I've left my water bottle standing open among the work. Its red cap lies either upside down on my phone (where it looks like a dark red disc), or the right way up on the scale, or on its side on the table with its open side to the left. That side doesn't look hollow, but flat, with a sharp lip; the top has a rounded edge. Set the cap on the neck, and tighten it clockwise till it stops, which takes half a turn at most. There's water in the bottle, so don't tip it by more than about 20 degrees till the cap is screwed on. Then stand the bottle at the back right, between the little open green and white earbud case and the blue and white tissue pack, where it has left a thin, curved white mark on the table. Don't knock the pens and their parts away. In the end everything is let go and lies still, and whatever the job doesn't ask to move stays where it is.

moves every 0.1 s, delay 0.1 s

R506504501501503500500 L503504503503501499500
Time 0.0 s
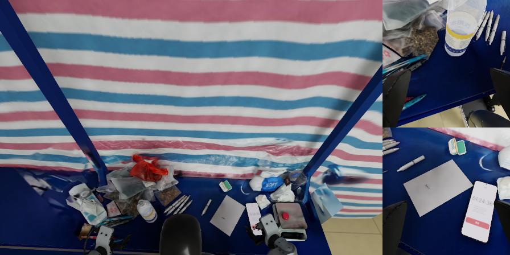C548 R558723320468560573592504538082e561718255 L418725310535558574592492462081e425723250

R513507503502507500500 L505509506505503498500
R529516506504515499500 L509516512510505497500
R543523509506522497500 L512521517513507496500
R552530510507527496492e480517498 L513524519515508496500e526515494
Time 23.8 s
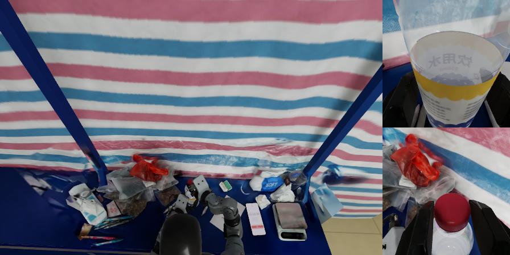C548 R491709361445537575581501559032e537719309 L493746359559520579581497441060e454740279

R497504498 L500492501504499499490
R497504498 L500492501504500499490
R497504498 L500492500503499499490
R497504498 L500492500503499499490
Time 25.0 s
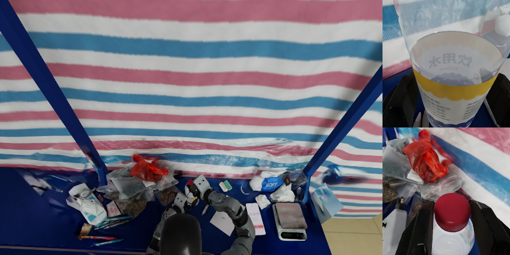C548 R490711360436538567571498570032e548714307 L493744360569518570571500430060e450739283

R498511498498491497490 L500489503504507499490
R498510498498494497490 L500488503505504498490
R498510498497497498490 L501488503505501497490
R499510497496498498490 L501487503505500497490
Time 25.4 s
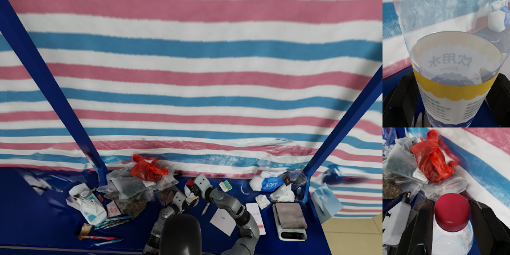C548 R489711360431537562566497575032e551712307 L493745360574519565566500425060e448738285

R499509497497498498490 L501487503505500498490
R500510497497499498490 L501487502505500498490
R499509497497499498490 L501487503505499498490
R499509497497499498490 L501486503505499498490
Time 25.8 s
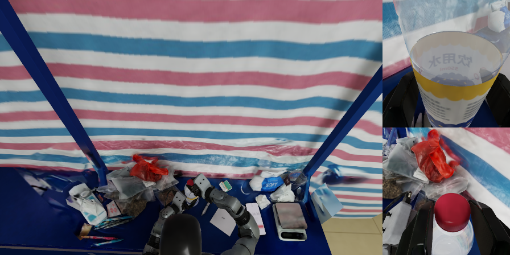C548 R489711360430537561565497576032e551712307 L493745360574519564566500425060e448738285

R500509497497499498490 L501486503505499498490
R500509498497499498490 L501486503505500498490
R500509498497499498490 L501486502505500498490
R500509497497499498490 L501487502505500498490
R500510497497499498490 L501487502505500498490
R500509497497499498490 L501487502505500498490
R500509497497499498490 L501487503505500498490
R500509497497499498490 L501487502505500498490
R500510497497499497490 L501487502504499498490
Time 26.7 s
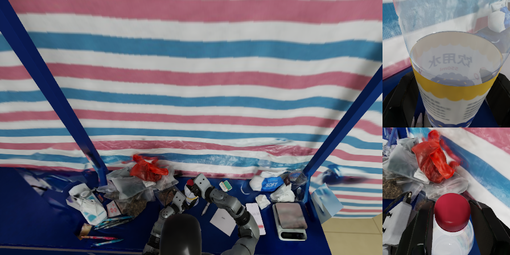C548 R489711360430537561565498576032e551712307 L493745360574518565566500425060e448738285

R500510498497499497490 L501488502504500498490
R500510497497499497490 L501488502504500498490
R500509497497499498490 L501488502504500498490
R500509497497499498490 L501488502504500498490
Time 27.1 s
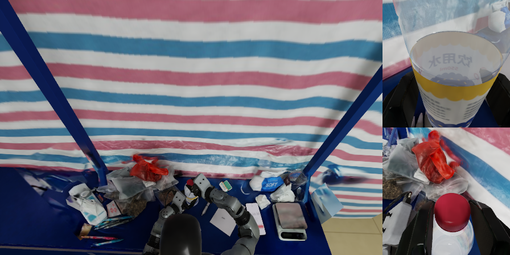C548 R489711360430537561565497576032e551712307 L493745360574519565566500425060e448738285

R500506498497500498527 L501488502504500498490
R500504498497500498527 L501488502504500498490
R500502498497497498522 L502488502504503498490
R499495500500494501505 L502496499502507499490
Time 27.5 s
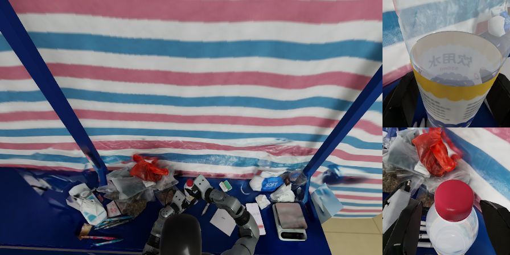C548 R489713359431541559564498577055e552712307 L493742361574515565566501425060e448738286

R499496501500488501500 L502499497501516500490
R499495502501484501500 L502501496500523500490
R500495503501481501500 L501501496499527500490
R499495503501479501500 L501502495499528499490
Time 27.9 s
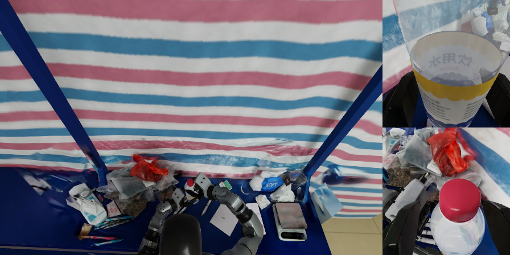C548 R488713357422542546551500586058e554708307 L495741361586515548549503413060e446735291

R499496503502478501500 L500503495498526500490
R500496503502478500500 L500504495498524500490
R501497502502476500500 L499505495498520500490
R502497502501475500500 L499506495498517500490
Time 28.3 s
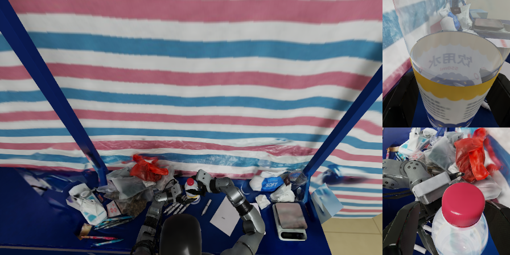C548 R487712356411540522525501597058e554703309 L496740361597514519519503402060e445729301

R503499502501478500500 L499505496498512500490
R503500502501481499500 L499504497498508500490
R502499502502486499500 L498503498498504500490
R502499502502490499500 L499501499
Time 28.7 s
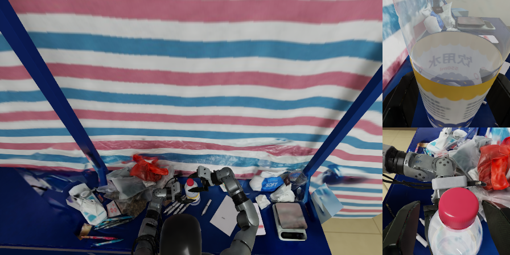C548 R487711355408540497498502600058e549700314 L496741360599514504504502400060e448724307

R501499502501495500500
R500498502501497500500
R499497501
R499496501
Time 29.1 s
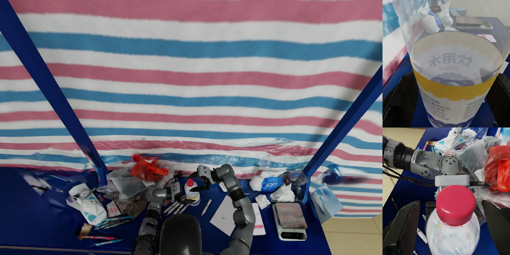C548 R488712355409540491491502600058e546699316 L496741360599514503503501400060e448724307

R498496501
R498496501e502493501
R498496502e502493501
R498495501
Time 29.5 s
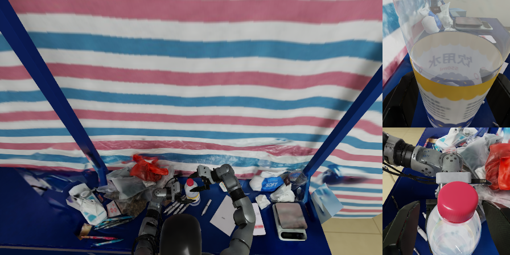C548 R488712355410542490490502600058e546698316 L496741360599514503503501400060e448724307

R498495501
R498494501
R498494502
R498494501
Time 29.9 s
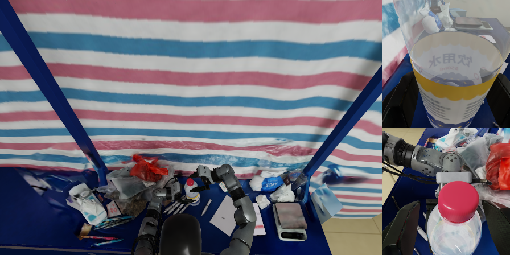C548 R488712355410542490490502600058e546698316 L496741360599514503503501400060e448724307

R499494502
R498494502
R498494501
R498494501
R498494501
R498494501
R498494501
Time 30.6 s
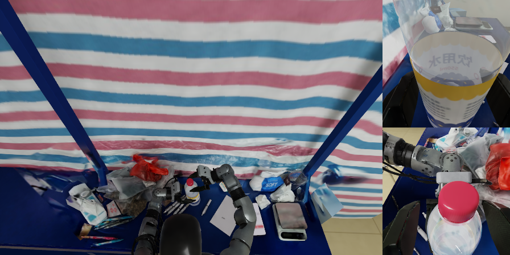C548 R488712355410542490490502600058e546698316 L496741360599514503503501400060e448724307

R498494501
R498494501
R499494502
R499494502
R499495502
R498494501
R498494501
R498494501
R498494501
R498494501
R497493501502500501495
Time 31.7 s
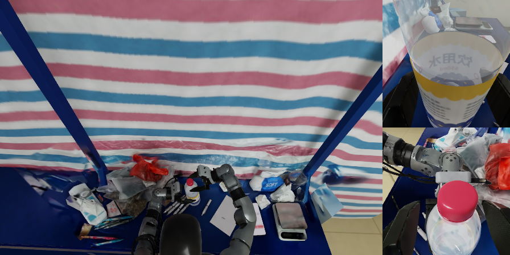C548 R488712355410542491491502600058e546697316 L496741360599514503503501400060e448724307

R497493501502500501495
R497492502502500501492
R497492502501500501494
R497494502
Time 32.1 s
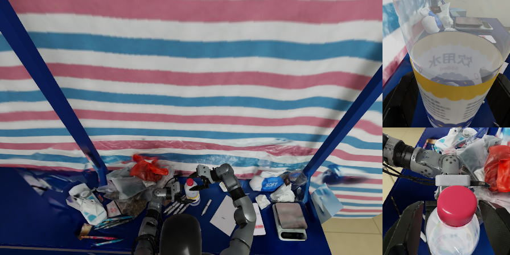C548 R487711356410542491490501600050e546697316 L496741360599514503503501400060e448724307

R498496501
R498497501
R498496501
R498496501
R498496501
